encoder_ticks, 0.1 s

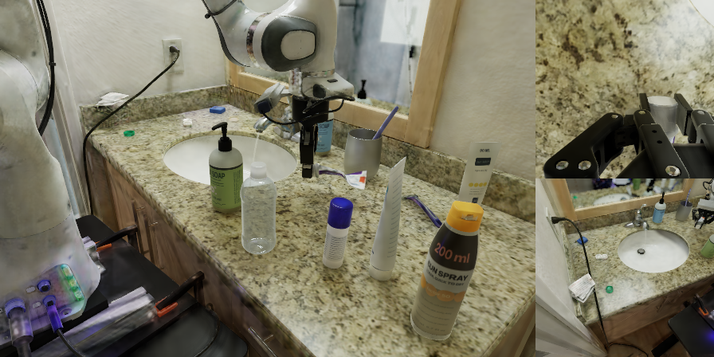R joints -31 9 13 -135 -6 145 44, 490 -155 58, 1 -2 -100, 85 53 -1, 28. Camera -100 -578 400, 66 60 -45, 68 -73 1
1698,2152,2199,511,1978,3698,2552,28

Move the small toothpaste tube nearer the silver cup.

1692,2128,2208,502,2009,3674,2522,0
